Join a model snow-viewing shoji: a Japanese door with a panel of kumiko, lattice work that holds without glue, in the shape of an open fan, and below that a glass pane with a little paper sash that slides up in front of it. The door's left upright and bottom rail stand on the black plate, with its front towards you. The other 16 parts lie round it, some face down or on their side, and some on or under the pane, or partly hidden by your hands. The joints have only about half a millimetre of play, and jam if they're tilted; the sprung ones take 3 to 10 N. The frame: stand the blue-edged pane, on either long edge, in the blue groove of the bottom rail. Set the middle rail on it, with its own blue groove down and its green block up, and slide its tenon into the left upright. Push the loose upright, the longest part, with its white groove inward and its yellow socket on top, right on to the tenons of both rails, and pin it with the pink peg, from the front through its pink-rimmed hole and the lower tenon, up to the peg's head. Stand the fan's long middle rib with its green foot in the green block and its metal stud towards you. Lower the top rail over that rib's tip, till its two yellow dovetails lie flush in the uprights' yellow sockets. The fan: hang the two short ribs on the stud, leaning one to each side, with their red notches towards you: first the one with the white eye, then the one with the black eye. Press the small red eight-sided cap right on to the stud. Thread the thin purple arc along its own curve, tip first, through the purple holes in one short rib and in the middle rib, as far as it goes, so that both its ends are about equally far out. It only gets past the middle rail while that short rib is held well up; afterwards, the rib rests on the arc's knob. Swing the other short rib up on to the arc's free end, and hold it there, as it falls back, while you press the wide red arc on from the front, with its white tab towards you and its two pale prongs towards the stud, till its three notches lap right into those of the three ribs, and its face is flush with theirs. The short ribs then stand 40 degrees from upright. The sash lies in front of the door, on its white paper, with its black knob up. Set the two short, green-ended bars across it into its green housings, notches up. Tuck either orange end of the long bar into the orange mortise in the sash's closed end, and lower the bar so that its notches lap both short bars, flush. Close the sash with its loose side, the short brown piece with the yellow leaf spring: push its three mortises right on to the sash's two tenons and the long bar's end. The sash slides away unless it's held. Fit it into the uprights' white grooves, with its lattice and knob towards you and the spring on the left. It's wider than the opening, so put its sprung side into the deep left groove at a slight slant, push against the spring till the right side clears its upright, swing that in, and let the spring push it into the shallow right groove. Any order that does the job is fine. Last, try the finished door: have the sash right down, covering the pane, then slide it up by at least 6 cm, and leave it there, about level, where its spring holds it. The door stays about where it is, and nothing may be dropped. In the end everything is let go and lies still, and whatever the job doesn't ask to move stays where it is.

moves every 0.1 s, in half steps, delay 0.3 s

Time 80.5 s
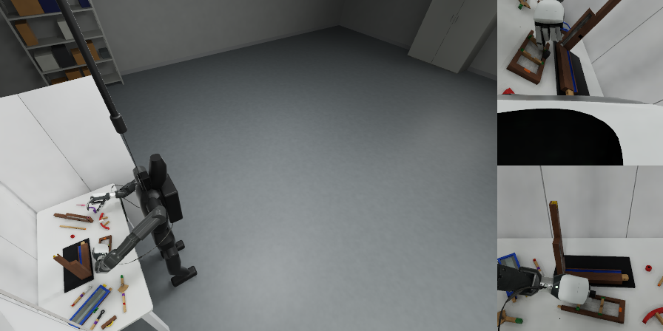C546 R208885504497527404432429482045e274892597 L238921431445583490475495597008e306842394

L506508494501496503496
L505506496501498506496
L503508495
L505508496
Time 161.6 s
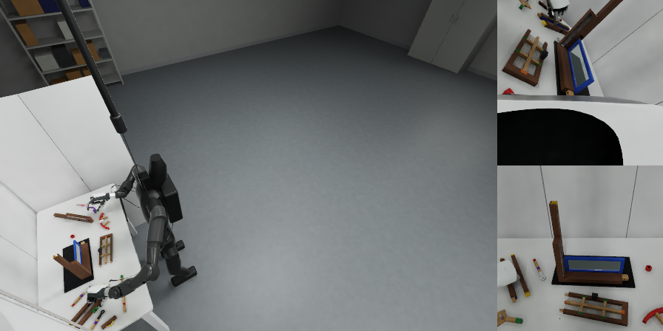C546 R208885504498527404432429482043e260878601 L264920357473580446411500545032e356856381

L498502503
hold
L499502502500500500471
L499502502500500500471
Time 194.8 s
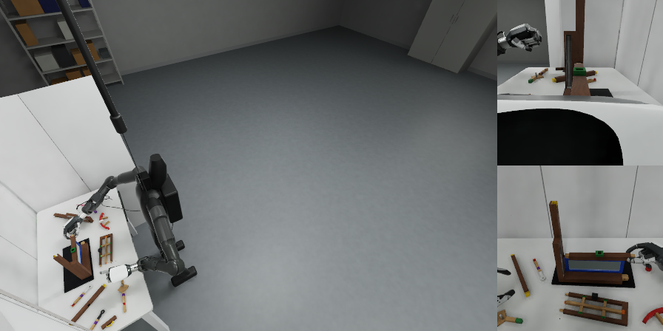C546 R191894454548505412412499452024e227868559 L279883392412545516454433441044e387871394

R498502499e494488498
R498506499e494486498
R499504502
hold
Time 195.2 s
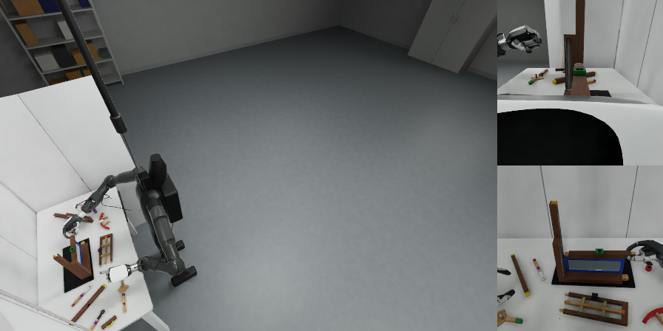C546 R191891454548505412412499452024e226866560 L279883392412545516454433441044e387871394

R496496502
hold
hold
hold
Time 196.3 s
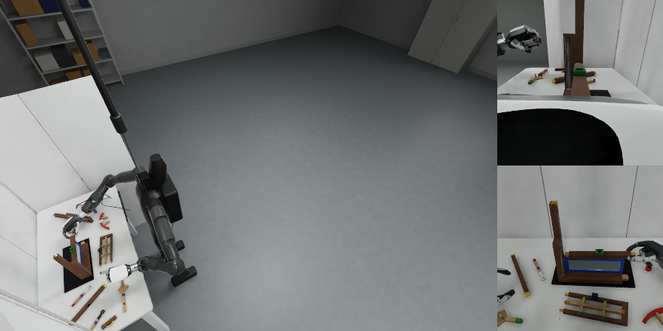C546 R191892454548505412412498452024e226865559 L279883392412545516454433441045e387871394

R506500494
R506500494
R506500494
R504500498
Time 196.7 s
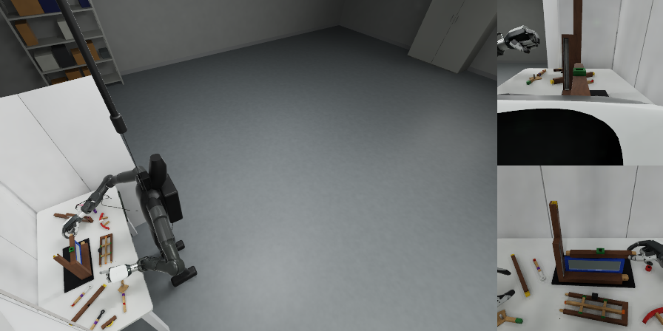C546 R190892454547505412412498453024e226865559 L279883392412545516454433441045e387871394

hold
hold
hold
R500506500
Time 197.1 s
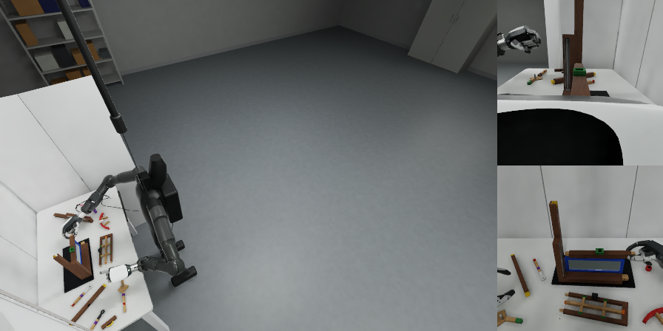C546 R190892454548504412412498452024e226865559 L279883392412545516454433441045e387871394

R500512500
R500516500
R499520502
R499516502
R501512503
R501508503
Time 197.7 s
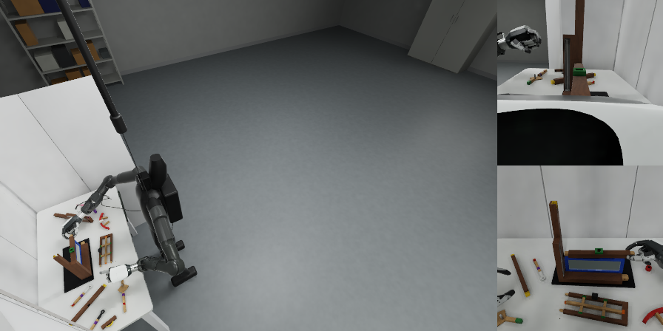C546 R190893453548504413413497452024e226866558 L279883392412545516454433441045e387871394

R501506503
R501506503
R501506503
R501506503
R501504503
R499504502
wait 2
R501490503
R501478506501502498490
R505480503498502503490
R503484499493500510490
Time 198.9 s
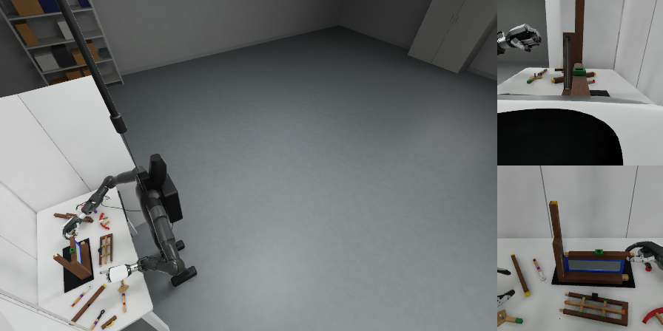C546 R191894453548504413413497451024e226866558 L279883392412545516454433441045e387871394

R503488499491500513490
R503494502492500512490
R503498502492500512490
R504496501492500512490
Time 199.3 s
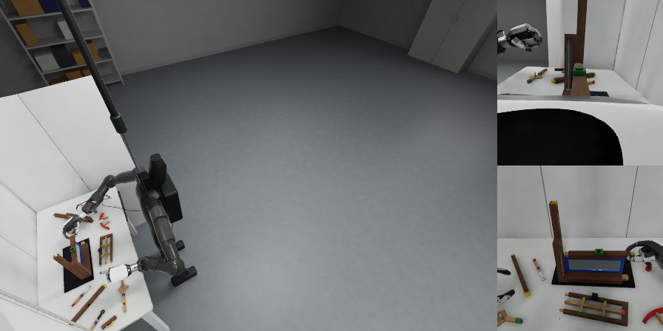C546 R191892454548505412413492452024e226866560 L279883392412545516454433441045e387871394

R506498499493500510490
R506498499493500510490
R504498501491500510490
R504498501491500510490
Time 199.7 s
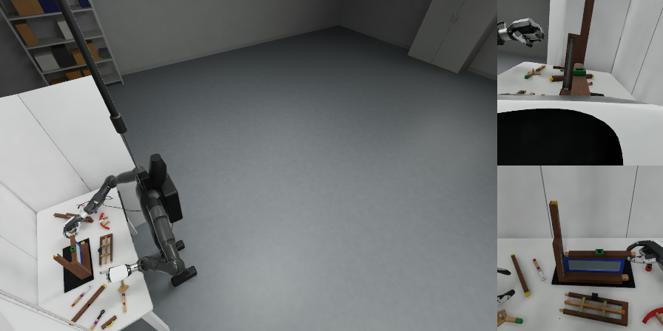C546 R192892455547505412414483452024e228868560 L279883392412545516454433441045e387871394

R504500501493500510490
R503496499493500510490
R503496499492500512490
R504496501492500512490
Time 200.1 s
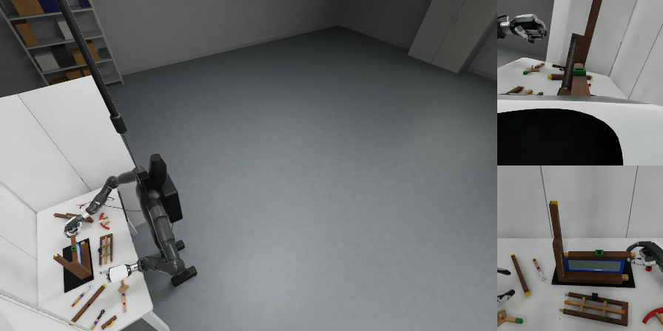C546 R193892455547504412415475453024e229871561 L279883392412545516454433441045e387871394

R501504498495500504490
R498508496
R498504496
hold
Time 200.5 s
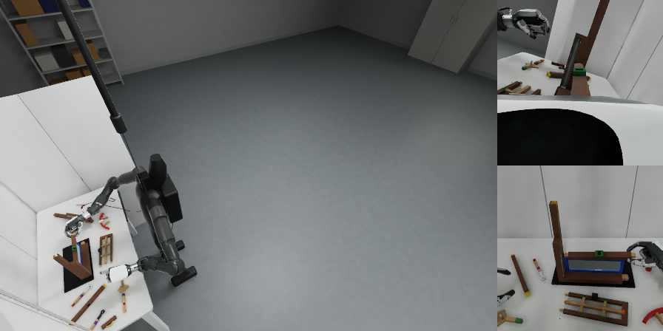C546 R193892455547504412417467454024e230872560 L279883392412545516454433441045e387871394

R502496497
R502496497
R502496497
hold
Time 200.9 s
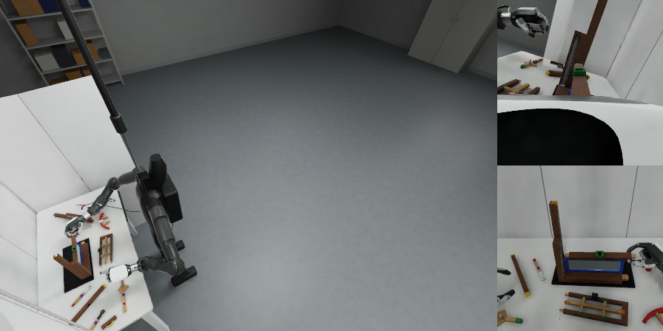C546 R193893455547504412417468455024e230873560 L279883392412545516454433441045e387871394

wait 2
R500506500
R498510499498500499490
R494510498
R488510497
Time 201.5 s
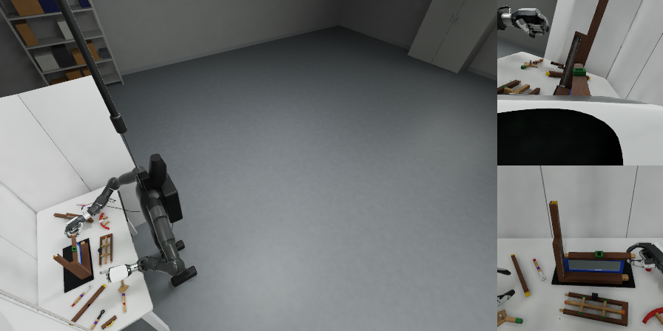C546 R193893455547503412417467455024e230873559 L279883392412545516454433441045e387871394

R488504499503502495490
R493500500506502492490e505506503
R494496501506500492490e504506505
R495494504503500492490
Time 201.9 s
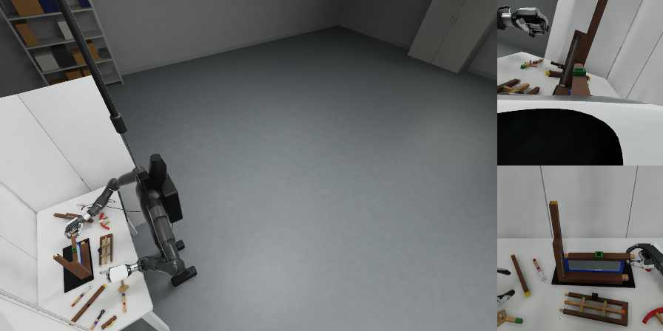C546 R192895454547502412416469455024e231874558 L279883392412545516454433441045e387871394

R496498502503502492490
R497498501504502491490
R496496502506502492490
R493496503506500492490
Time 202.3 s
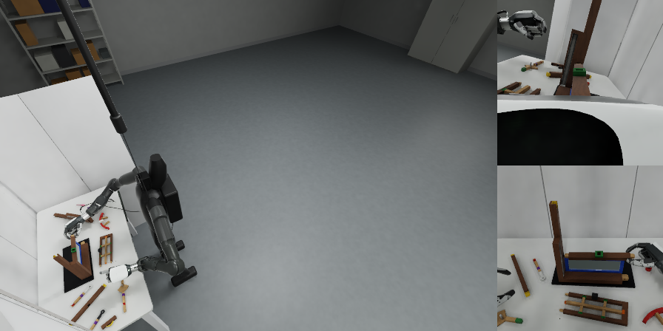C546 R192895454547503412415475453024e231874559 L279883392412545516454433441045e387871394

R493494503504500493490
R493496503504500493490
R493496503506502492490
R493496503506502492490
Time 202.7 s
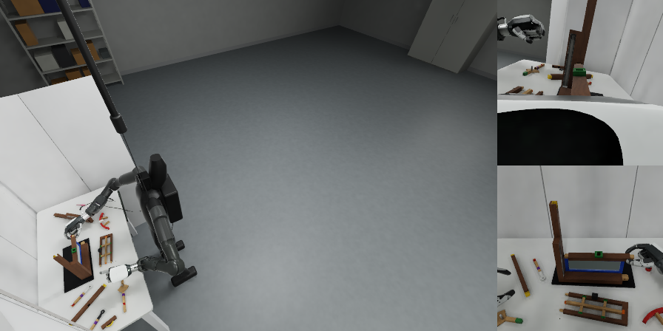C546 R192895454547503412414482453024e230873559 L279883392412545516454433441045e387871394

R495496504506500492490
R495498504506500492490
R493498503504502493490
R493498503503502495490
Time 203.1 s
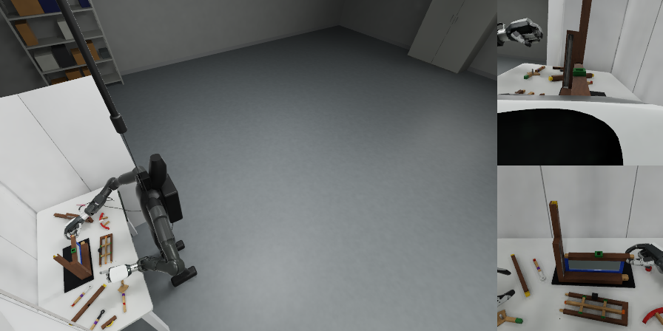C546 R192895454548503412413490452024e229872559 L279883392412545516454433441045e387871394

R496498502503500495490
R496498502504500493490
R495500504506500494490
R496500502505500496490
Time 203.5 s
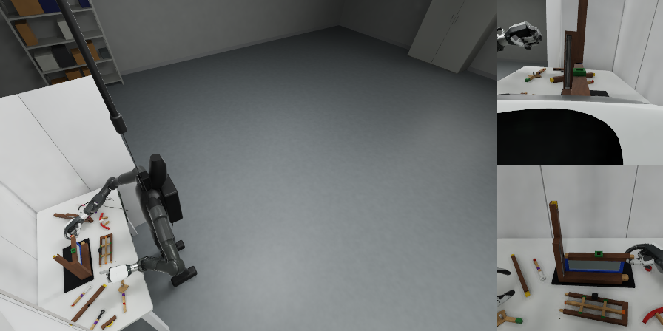C546 R192895454547502412412495452024e229871559 L279883392412545516454433441045e387871394

R496500502
R497500505
R498500503
R498502503
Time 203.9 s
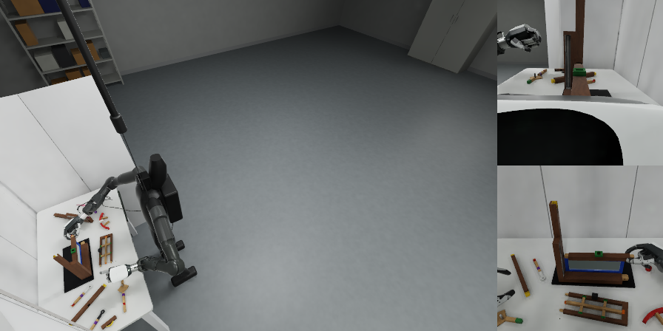C546 R191895454548503412412498452024e228870558 L279883392412545516454433441045e387871394

R498502503
R498500503
R498500503
hold
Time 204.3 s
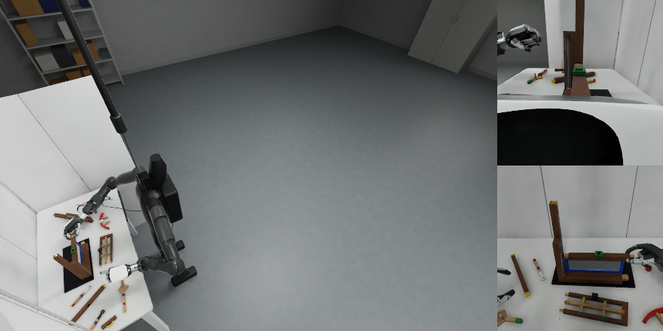C546 R191895454548503412412499452024e228869559 L279883392412545516454433441045e387871394

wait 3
R501500496
R503500492
R505498489
R508496484
R507496486
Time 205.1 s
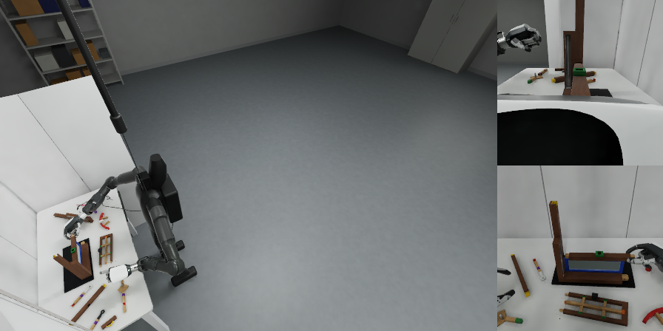C546 R191895454548504412412499452024e228869559 L279883392412545516454433441045e387871394

R510496485
R508496484e492488490
R507496486e491488492
R506496492
